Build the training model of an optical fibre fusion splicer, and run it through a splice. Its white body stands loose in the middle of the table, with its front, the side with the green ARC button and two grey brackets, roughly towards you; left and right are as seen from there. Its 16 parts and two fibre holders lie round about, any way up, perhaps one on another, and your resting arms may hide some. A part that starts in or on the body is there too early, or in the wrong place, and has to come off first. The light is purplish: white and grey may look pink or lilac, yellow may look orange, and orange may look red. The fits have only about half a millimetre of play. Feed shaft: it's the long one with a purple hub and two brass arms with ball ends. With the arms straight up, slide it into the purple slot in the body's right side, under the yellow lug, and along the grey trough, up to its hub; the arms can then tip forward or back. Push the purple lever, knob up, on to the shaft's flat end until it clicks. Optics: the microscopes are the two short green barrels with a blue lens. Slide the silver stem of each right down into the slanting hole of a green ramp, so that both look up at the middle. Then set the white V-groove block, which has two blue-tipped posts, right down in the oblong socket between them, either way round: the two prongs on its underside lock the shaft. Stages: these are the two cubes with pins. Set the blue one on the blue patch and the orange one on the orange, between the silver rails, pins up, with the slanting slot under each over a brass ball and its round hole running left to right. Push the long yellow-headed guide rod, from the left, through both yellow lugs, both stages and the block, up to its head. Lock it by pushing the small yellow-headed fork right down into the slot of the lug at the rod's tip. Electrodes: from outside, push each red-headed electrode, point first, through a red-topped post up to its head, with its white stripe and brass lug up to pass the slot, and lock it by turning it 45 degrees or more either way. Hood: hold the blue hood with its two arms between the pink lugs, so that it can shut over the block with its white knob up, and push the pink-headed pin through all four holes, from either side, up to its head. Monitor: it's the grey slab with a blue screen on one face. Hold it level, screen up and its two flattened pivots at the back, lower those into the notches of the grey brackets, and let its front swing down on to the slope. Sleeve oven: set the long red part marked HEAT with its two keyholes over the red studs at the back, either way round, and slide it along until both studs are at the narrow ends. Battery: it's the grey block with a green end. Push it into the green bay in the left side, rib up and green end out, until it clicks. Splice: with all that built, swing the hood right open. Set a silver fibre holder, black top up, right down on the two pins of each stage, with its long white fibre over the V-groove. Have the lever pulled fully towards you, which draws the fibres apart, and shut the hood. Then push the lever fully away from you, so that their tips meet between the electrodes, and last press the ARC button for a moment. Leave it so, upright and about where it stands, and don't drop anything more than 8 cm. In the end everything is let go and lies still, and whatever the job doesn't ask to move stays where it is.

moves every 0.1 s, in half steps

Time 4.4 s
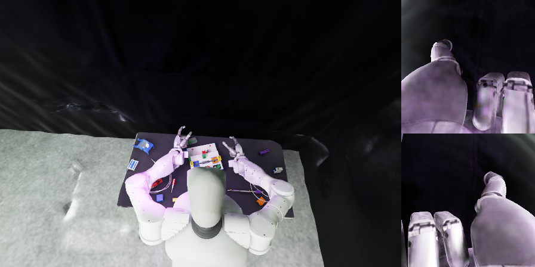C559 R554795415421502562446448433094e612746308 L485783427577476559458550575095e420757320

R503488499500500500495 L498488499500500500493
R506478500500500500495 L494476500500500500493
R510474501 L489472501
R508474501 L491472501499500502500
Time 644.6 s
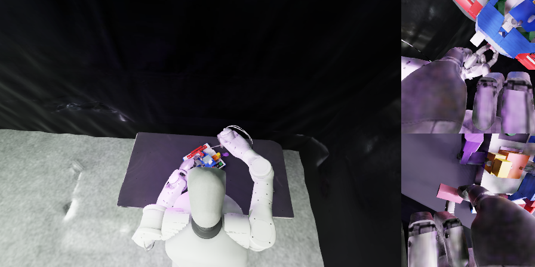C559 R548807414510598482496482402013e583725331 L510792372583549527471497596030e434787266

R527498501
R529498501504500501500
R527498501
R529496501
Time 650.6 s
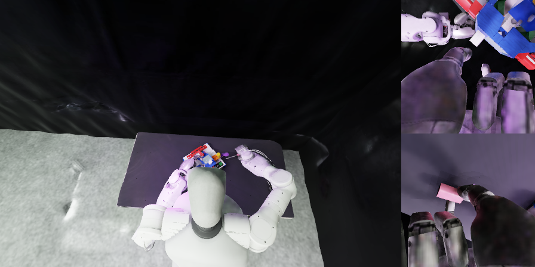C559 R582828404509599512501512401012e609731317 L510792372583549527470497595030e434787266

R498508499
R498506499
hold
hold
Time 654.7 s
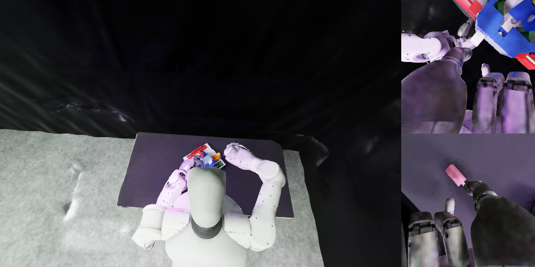C559 R577820404553585501501501400030e595726327 L510792372583549527470497595030e434787266

R496502501498500493500
hold
hold
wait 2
R506510500
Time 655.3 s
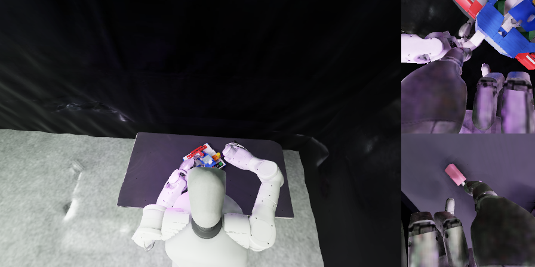C559 R577820404556583500500500400030e593726327 L510792372583549527470497595030e434787266

R513520498
R515524499
R515524501
R508514501
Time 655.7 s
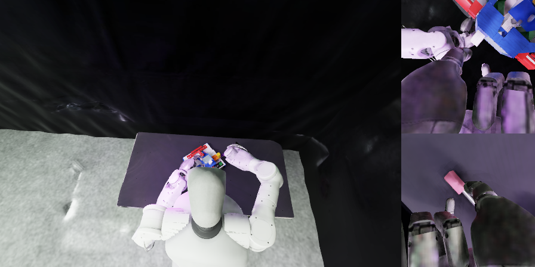C559 R580825404556583500500500400030e593729327 L510792372583549527470497595030e434787266

R506514500
R510518501
R511520499
R506510500
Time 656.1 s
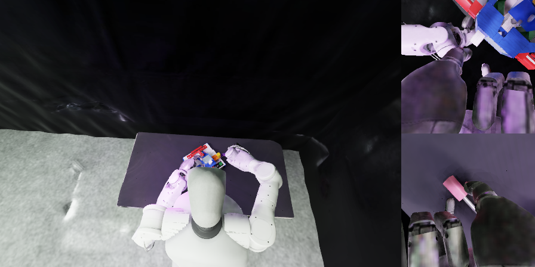C559 R582828404556583500500500400030e593731327 L510792372583549527470497595030e434787266

R504506499
R506510500
R504508501500500500478
R499502502500500500478
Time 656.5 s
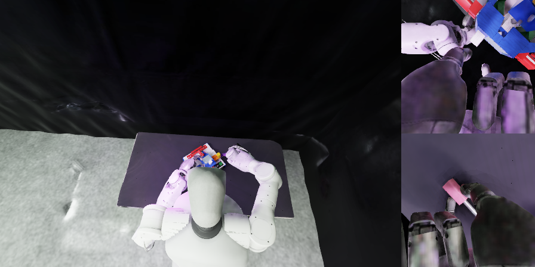C559 R583830404556583500500500400017e593732327 L510792372583549527470497595030e434787266

R498500499499500502494
hold
hold
hold
R499488502
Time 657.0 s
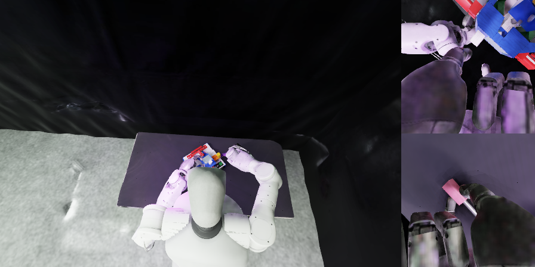C559 R583829404555583500500500400016e593731327 L510792372583549527470497595030e434787266

R499476502
R502472501
R502472501
R502470501
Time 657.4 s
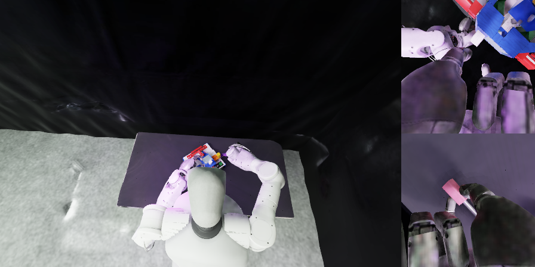C559 R582824404555584500500499400016e595728326 L510792372583549527470497595030e434787266

R502472501
R501484503
R501496503
Re506508496
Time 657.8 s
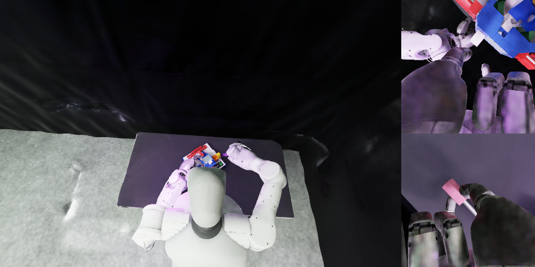C559 R582821404555584500500500400016e596726326 L510792372583549527470497595030e434787266

Re508506496
hold
hold
hold
R501488496502508507500 L490500503497492490500
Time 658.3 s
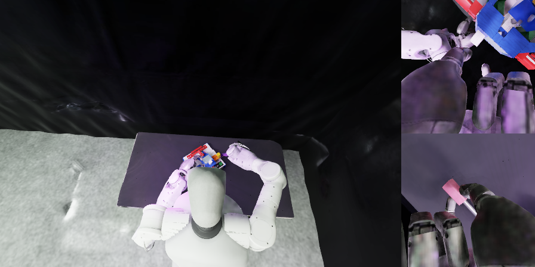C559 R582821404554584499499500400016e597727326 L509792373583548528469498595030e434787265

R503476492501518515500 L481498506496486482500
R506474496499520515500 L481500506496488480500
R504476495499520515500 L481498506496488480500
R502474494501520517500 L478498507495488477500
